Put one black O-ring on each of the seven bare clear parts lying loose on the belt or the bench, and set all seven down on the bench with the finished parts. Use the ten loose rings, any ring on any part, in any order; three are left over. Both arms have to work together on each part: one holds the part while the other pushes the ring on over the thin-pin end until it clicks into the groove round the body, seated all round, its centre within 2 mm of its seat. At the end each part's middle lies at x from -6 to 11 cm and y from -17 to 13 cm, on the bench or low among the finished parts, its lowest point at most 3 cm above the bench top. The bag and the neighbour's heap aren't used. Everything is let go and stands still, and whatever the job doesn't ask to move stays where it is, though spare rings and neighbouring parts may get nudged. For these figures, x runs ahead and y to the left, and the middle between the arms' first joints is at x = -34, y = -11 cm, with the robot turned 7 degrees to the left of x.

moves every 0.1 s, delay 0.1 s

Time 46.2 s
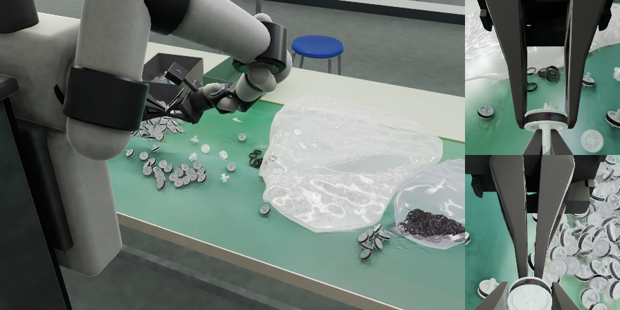C534 R457644513421547539531477592023e510569426 L457646514595512471469523408004e368595470

R499499499500500500521
R500500500500500500516
L498501501
L497501501
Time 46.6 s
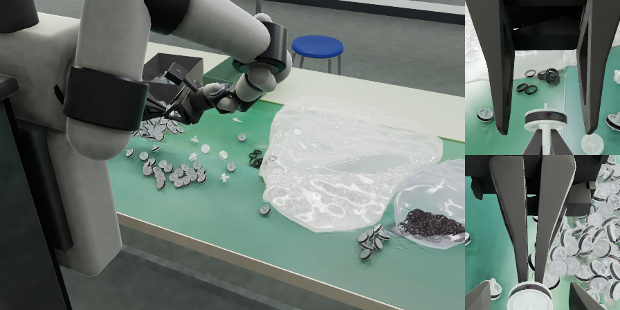C534 R457644513421547539531477592043e510569426 L458645514595511471469523408004e368595470

L498501501
hold
R503499499 L497502501
R506498498 L495503502
R511496495500497496500 L490506500502501504496
R518494493501494491500 L485510498503501509496
R526500496502491486489 L479514492505502515496
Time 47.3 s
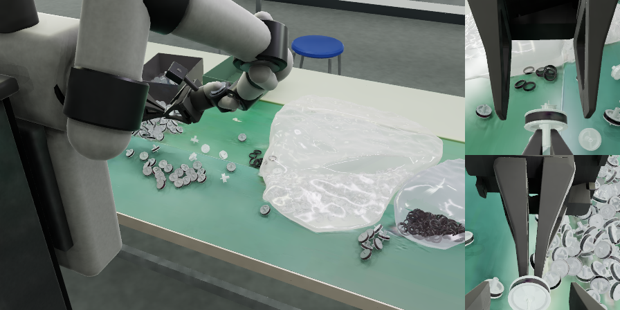C534 R459642512421550536527475593043e510567426 L455648513594517470467523409004e366593470

R529508497502489483489 L479512490507503517496
R528515500501489482494 L479511490508503517496
R520515501501488483500 L479512490508502518496
R514516503501487484500 L480512489508502518496
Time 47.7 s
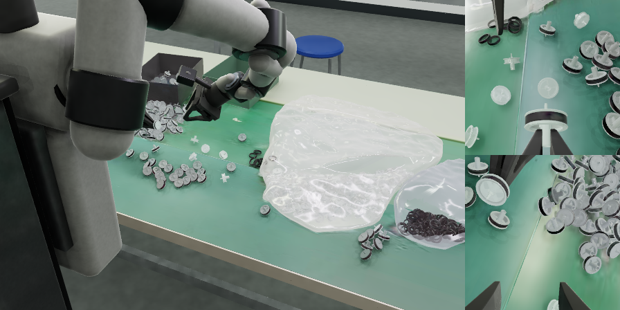C534 R470646511430566527508470595031e509564427 L448653508587538468458522412004e361585470

R514516503502487483500 L482510490508503518496
R512515504502488483500 L484509493508503517496
R509515503502488484500 L486509493508502517496
R508515503501488483500 L487510493508502517496
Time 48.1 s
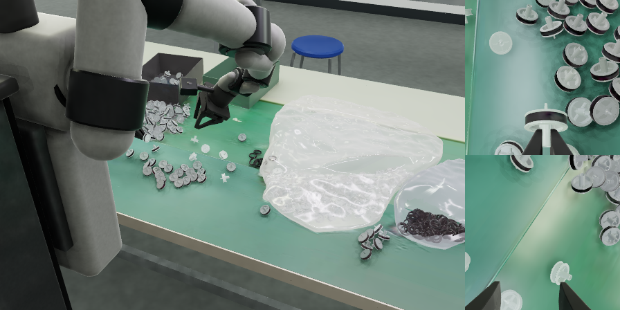C534 R476654512445582517482468593032e502564433 L441659502571564470448519416004e356574470

R508515501501488483500 L489509493508503517496
R507513502501487483500 L490508496508503517496
R507512503502488483500 L491508497508503517496
R505512503502488483500e487500507 L492508498508502517496
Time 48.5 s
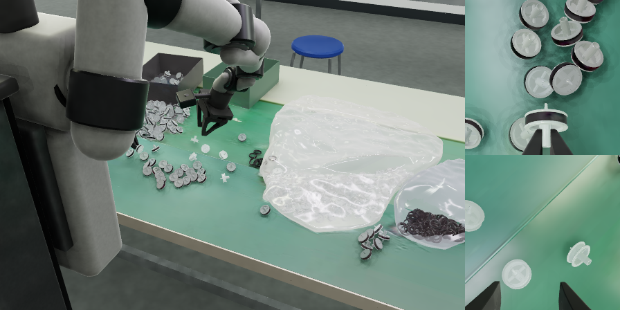C534 R480660512464593510460475588032e496564437 L437664498552581475441513420004e356567470

R503511504502489484500 L495508498507503517496
R501506504501494491500 L499504499505503510496
R500506502501494492500 L502503499504503509496
R505507501501494490500 L498507499505502511496
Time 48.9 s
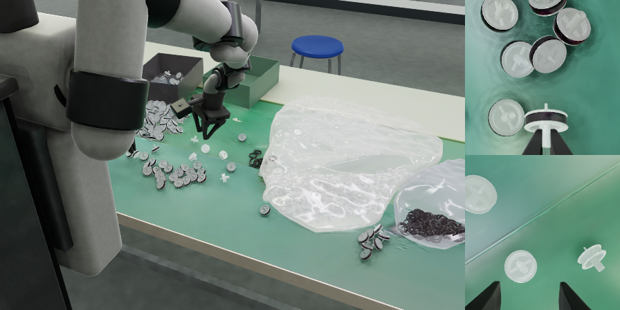C534 R480663513478597508446481582032e492564439 L434667499536591481438509422004e358565471

R504507502501494490500 L499506498504503511496
R500504504502497495500 L502503499504503509496
R501504504 L500503501504502510496
R503505502 L501504499504503510496
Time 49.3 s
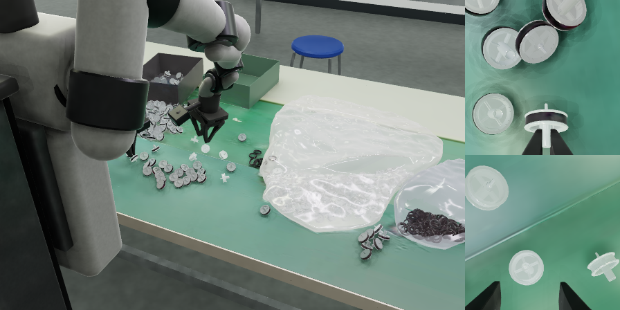C534 R480665513486599508440485578032e490565440 L433670498522596486435504424004e361565473

R501504501 L503502499503503507496
R499504500 L502501500502502504496
R499504501 L500502501502501504496
R500503501 L499502500501501503496
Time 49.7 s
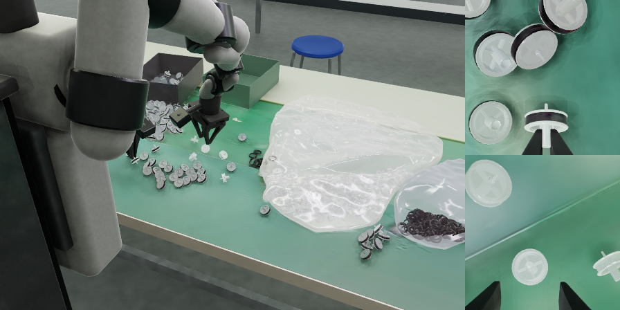C534 R481667513487599507440486579032e489566441 L434671498515598489433502425004e364565474

hold
hold
hold
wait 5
R500503500 L499500501500500500514
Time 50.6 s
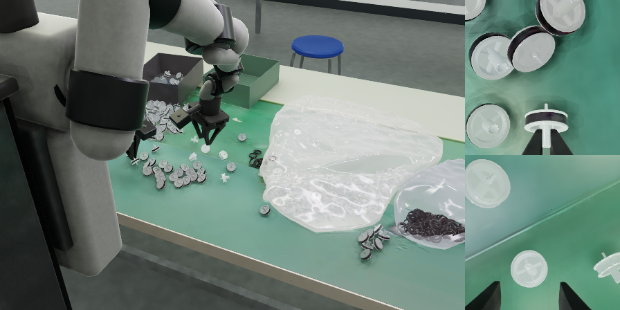C534 R481667513486599508440486579032e488567441 L434671498514598489433501426004e365565474

R500507500 L500500500500500500511
R499513500 L500499500500500500509
R496518499 L500498501
R494516499 L499496501499498497500
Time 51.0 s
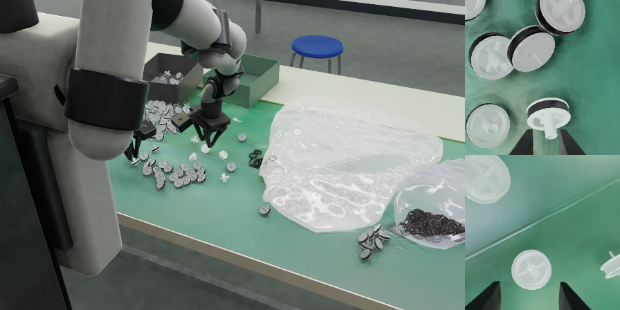C534 R482671514487599509440486579032e487569442 L434671498514598489433501426014e364565474

R493512499 L499495501498497495500
R496506500 L500493501497495491500
R497504499 L501491501497494489500
R498502499500500500483 L501490500496494488500
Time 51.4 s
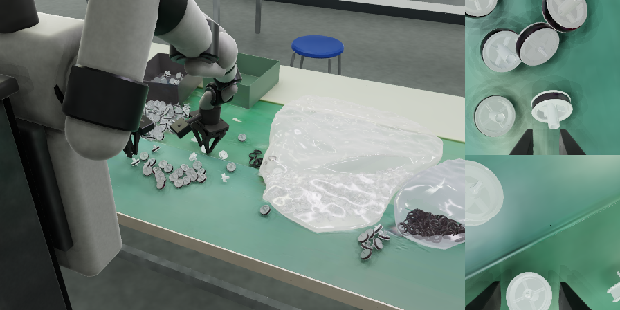C534 R481675514487599508440485579032e482572443 L434668498521597486435504424014e362564473

R499501500500500499483 L501489502496494488500
R500498499500500500491 L504488505497493488500
R501496499500500500494 L506489506497493488500
R502492499498504503494 L508489506496494488500
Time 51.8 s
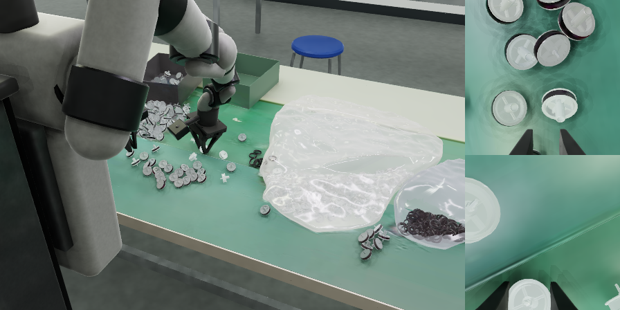C534 R478675514486599508439485578021e482573443 L435664499537592483441509419014e357563471

R507490498495508505494 L508491508496494489500
R507487495492511509504 L507493510497493489500
R504486494491512511500 L506493510497493489500
R501484494490512512500 L506494508496493489500
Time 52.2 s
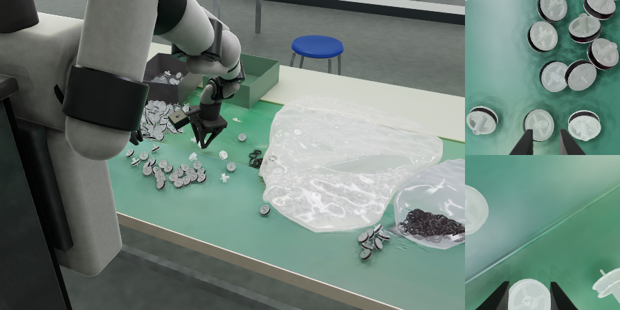C534 R478669514475597503452485586021e485571443 L440660501553583481449513415014e355565470

R499484493490513512500e516498495 L507494509496493488500
R497484494490513512500e519498493 L507495509496493488500
R499484495490513512500 L506496509496493489500
R499484498491513512500 L506496509497492489500
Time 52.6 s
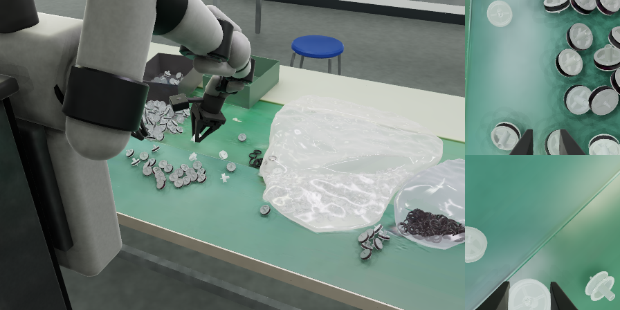C534 R475664512459591497468489594021e488571442 L443658503565574480456515411014e355568470

R496486497491513512500 L507495509497492489500
R493486497490513512500 L507495508496493489500
R495487497490512512500 L506496509496493488500
R497488497490512512500 L506496508497493488500
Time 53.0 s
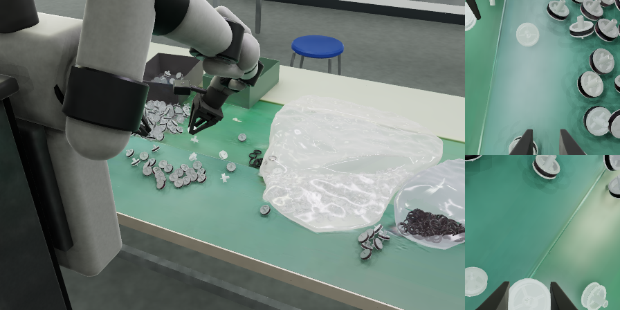C534 R471657512441580495489498599021e493571439 L445655506577561483467516407014e354572469

R496488498491513512500 L507497506496493488500
R495491497490513513500 L508496506496493488500
R496491497490513513500 L507495508496493489500
R497493497490513513500 L507495507496493489500
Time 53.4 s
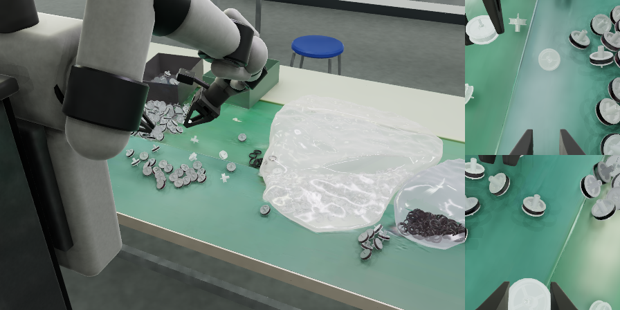C534 R468653512428570498504508600021e497571437 L448654507586549485474515405014e354576469

R496492497490512513500 L506495507496493488500
R496492497490512513500 L506496506496493488500
R496492497490512513500 L505498506496493489500
R497493498490513513500 L505496506496493488500
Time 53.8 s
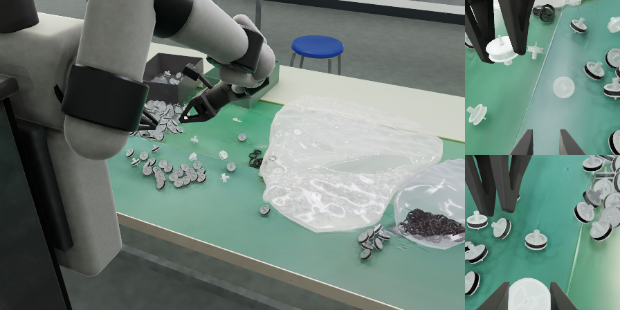C534 R465650512417555503519522596021e501573435 L451652508593535488483513402014e355582468

R497493499490513513500 L505495507496493488500
R498493499491513513500 L504497505496493489500
R498493499491513513500e516508486 L505497504496493489500
R499494498490514513500 L504496504496493488500
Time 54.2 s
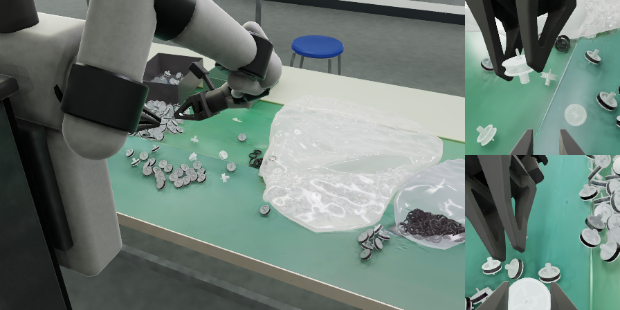C534 R462646513409538514530540586021e505575430 L453650509598519494492509401014e356588466

R500495497490514513500 L504496505496493488500
R500496497490513513500 L503497504496493489500
R500496498491512512500 L503497503496493489500
R500499497494508507500 L501499503497495493500
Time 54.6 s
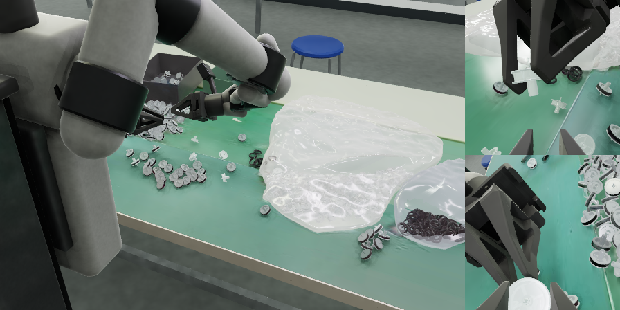C534 R461643513407525525535555576021e509578426 L455648510600505501500506400014e357594464

R501498498495507507500 L500499504497496494500
R501496499493509509500 L500497505497496493500
R501498498493509509500 L500498504498496494500
R502498498493510510500 L500500501498497497500
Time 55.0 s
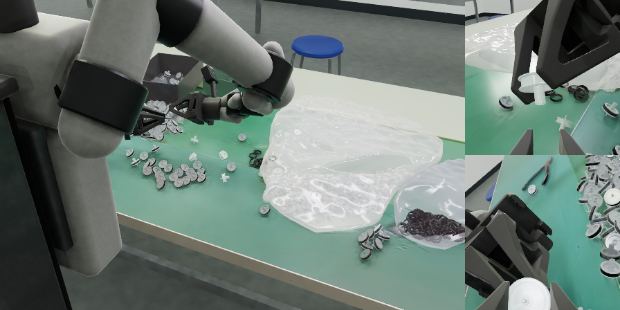C534 R459642513408516535537566566021e512580422 L456648510600496505505502400014e358598463

R502497499491512512500 L499499503499498498500
R501498498492511511500 L499497505
R502500497493509509500 L500497504
R503500498496505505500 L499498504
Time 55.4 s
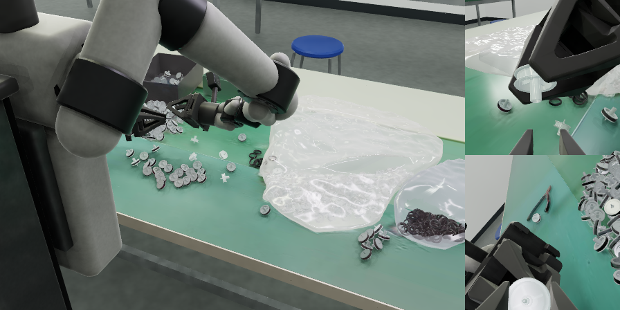C534 R459641513412507547535577554021e514583419 L456648510600495505505501400014e359599462

R503500499 L499498504
R503499499 L499498504
R503499499 L499499504
R502500499 L499498504
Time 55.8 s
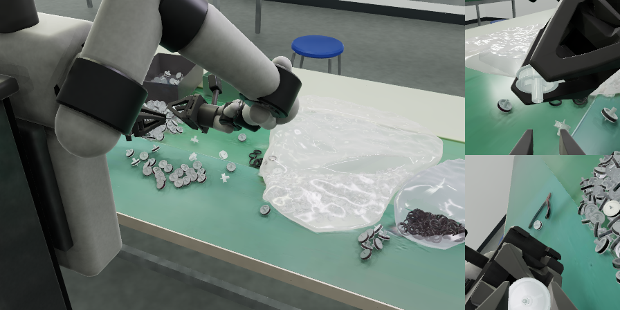C534 R459641513413506548535578553021e515584418 L456647511600495506506501400014e359599462

R502499499 L499499502
R502499499
hold
hold
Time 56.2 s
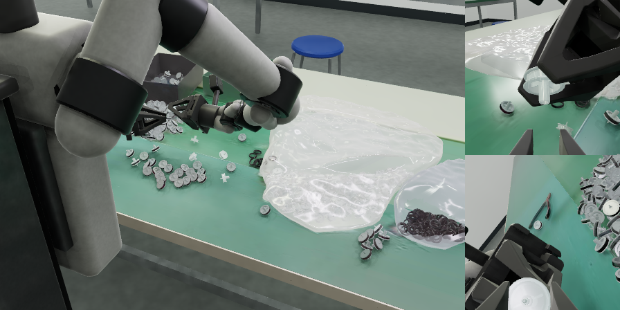C534 R460641512413506548535578552021e515583418 L456647511600494506506501400014e359599462

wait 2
L501498500500499500506
L502496500500499500506
L507492500
L510490499
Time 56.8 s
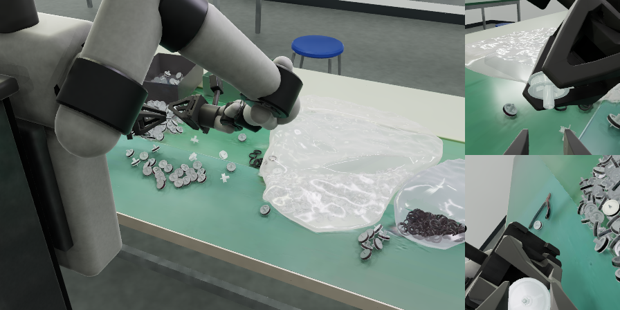C534 R460641512413506549534578552021e515583417 L457646511599493508508500400019e359598462

L509491499
L507495500
L503500499
L502502498
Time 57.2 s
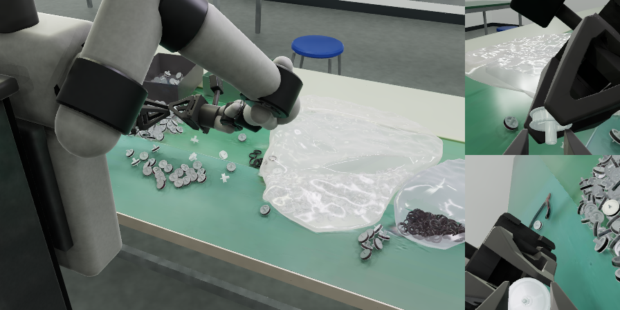C534 R460641512413506549534578552021e515583417 L459643512599493508508500400019e359597463

L502502497499501501481
L502502498499500501481
L502502498499500501492
L501502499
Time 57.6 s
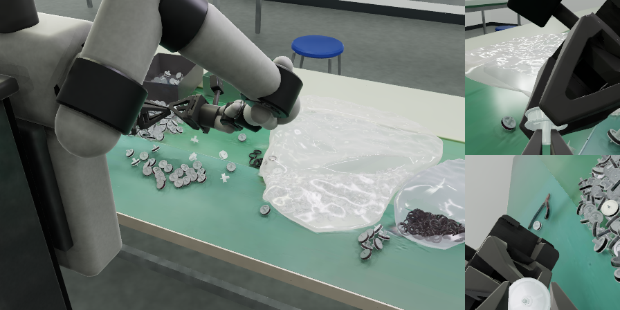C534 R460641512413506549535578552021e515583417 L460643511599493508508500400004e359597463

hold
hold
R499500500500500500514
R499500500500500500512
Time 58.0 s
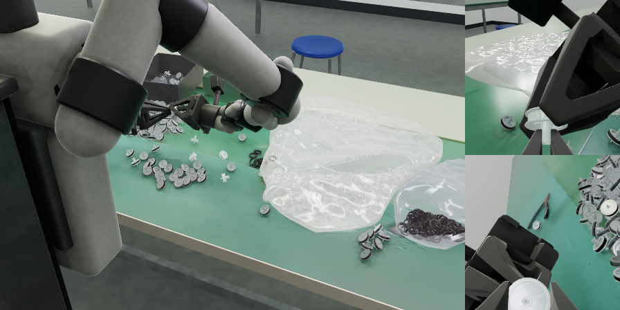C534 R460641512413506549535578552023e515583417 L460643511599493508508499400005e359597463

R499500500500500500508
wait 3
R502499500
R504499499 L499500500
R508498498502497496500 L497502499501503500496
R513496496503494491500 L496503499500505500496
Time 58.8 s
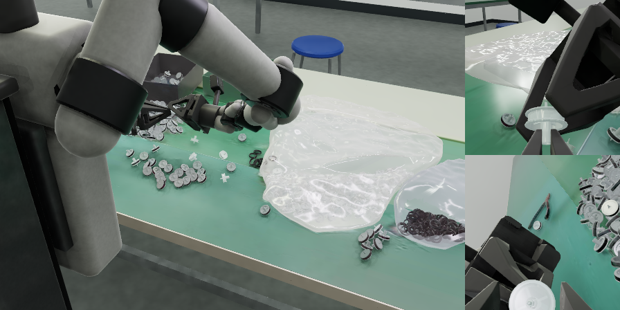C534 R460640512413506548535578552033e515583417 L460643511600494508507499400005e359597463

R520497495504492486478 L495503502501507499496
R524500494505491483478 L496502504500508498496
R529504492505490482488 L499502504500508498496
R531505492506490482500 L501503502500508498496
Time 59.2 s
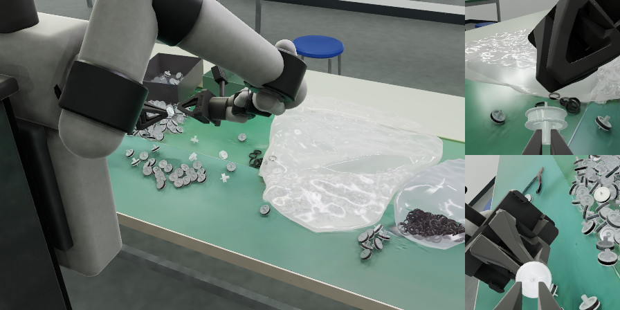C534 R467640510410522537542566563009e516576418 L458645511600494495495501400005e361598464

R535507492506490482500 L501502502500508499496
R536509491506490483500 L500501502499509499496
R534509491506490483500 L501501502499508499496
R531510492506490482500 L501499504500505498496
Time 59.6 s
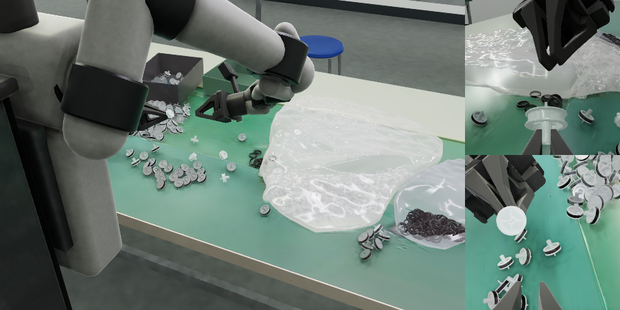C534 R480643506413541527546550574009e517570419 L457646512598493484484500401005e364601464

R529510493506490482500 L502498502500503499496
R528509494506490483500 L501499501
R524509494506489483500 L501499502
R523510494505489483500 L500499501
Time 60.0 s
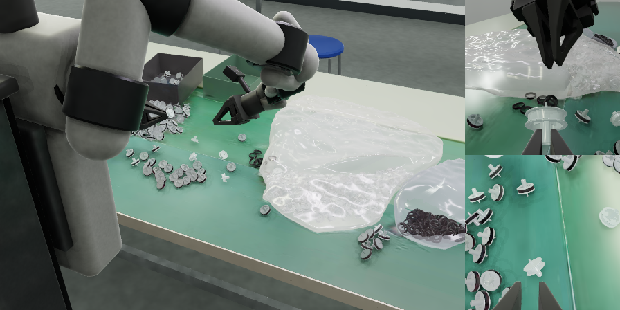C534 R489647503421558520546534582009e516567420 L458646512598493481481501402005e365602465

R519509496506489483500
R518509497506489483500e501495499 L500498502
R517509499506490483500e501495499 L500499501
R515508499507490484500
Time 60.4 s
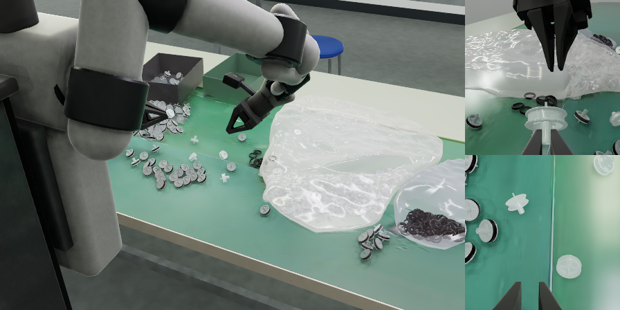C534 R497652501434574513539518590009e516564420 L458646512598493481481500402005e365601465

R517510496506490482500
R515508498506489482500
R514506500507489483500
R512506501507489484500
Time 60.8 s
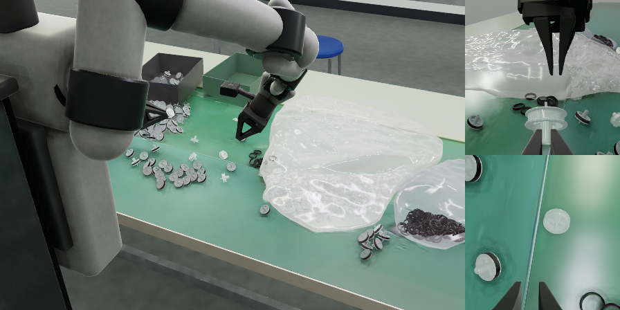C534 R504656499453587511528503596009e516561420 L458646512598493481481500402005e366601465

R508507501506489484500
R507507502506489483500
R506506503507489483500
R506507503507489483500
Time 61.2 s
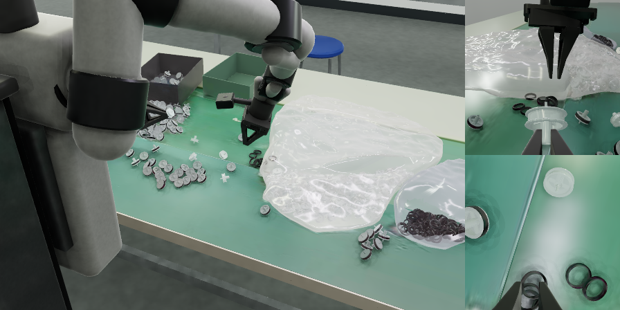C534 R509660498475596513511489599009e514558421 L458646512598493481481500402005e366601465

R506507503506489483500
R504506504506489483500
R500502505504493490500
R499502504503494492500
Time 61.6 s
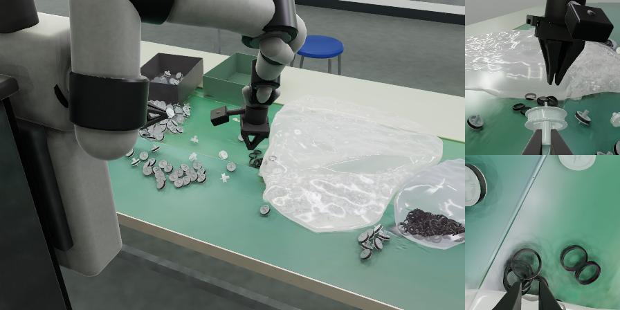C534 R511663498492598517496483598009e512556422 L458646512598493481481500402005e366601465

R503504503504494490500
R500504503504494490500
R497504504502496495500
R498502505502498498500
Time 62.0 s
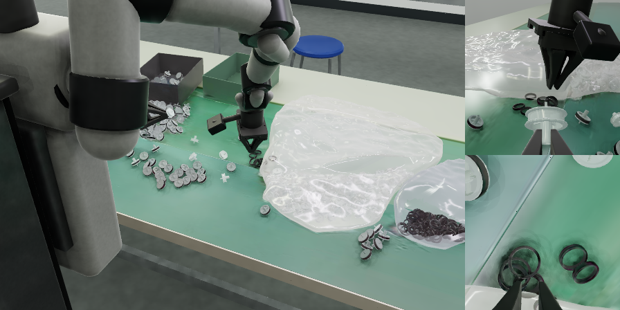C534 R511665498501598520488480597009e511556423 L458646512598493481481500402005e366601465

R500503504
R502503502
R501504501
R500502502
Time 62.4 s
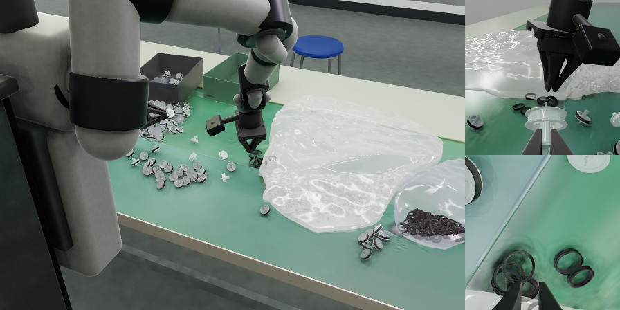C534 R511666499502598521486480597009e510556424 L458646512598493481481500402005e366601465

R500501502
hold
hold
hold
hold
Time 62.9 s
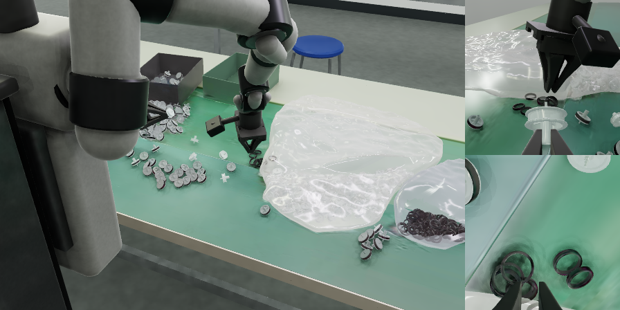C534 R511666499502598521486479597009e510557424 L458646512598493481481500402005e366601465

hold
R500504501
R499507502499501501500
R498513503
R497516504
R496516501
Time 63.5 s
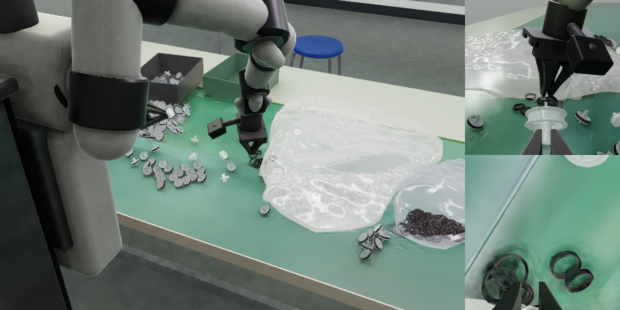C534 R512669501503598522487479597009e509560426 L458646512598493481481500402005e366601465

R496513500
R497507501
R498505501
R498502501499500501490
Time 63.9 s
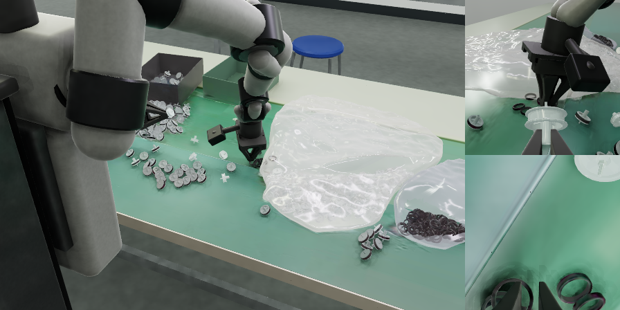C534 R511674501503598521487480597009e508563427 L458646512598493481481500402005e366601465

R498501501500500501490
R497500500
R498500499
hold
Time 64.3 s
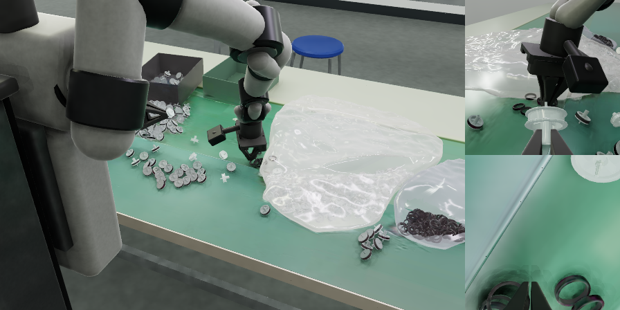C534 R511674501502598521488480597001e508563427 L458646512598493481481500402005e366601465

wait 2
R499495499
R499489499
R502484499
R507483498
R507490498
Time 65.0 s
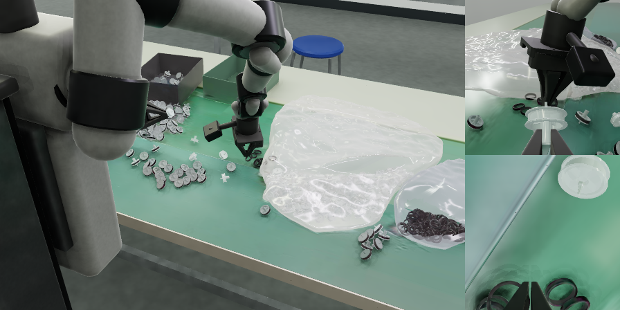C534 R509670502501598522486479597001e509561427 L458646512598493481481500402005e366601465

R506496498
R505499498
R505500498
R505500498
R505500498
R504500498
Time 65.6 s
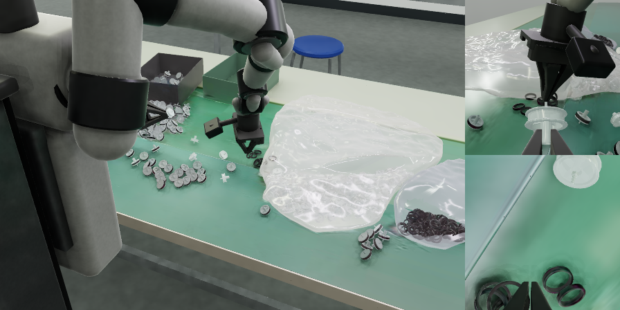C534 R509669501501598521486479597001e509560426 L458646512598493481481500402005e366601465

R503499499
R502499500
hold
hold
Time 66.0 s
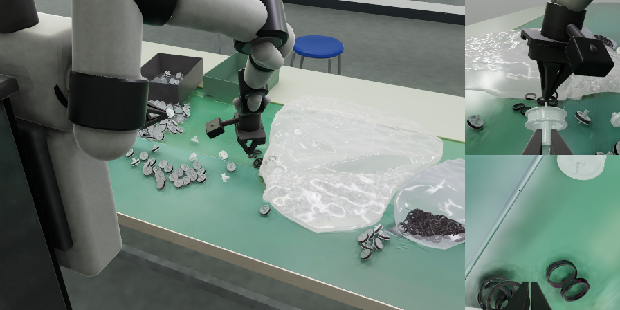C534 R510669501502598521487479597001e509559426 L458646512598493481481500402005e366601465

hold
R500496500
R500493500
R499492493498501505499
R497493485497503510499
R498499481495504514499
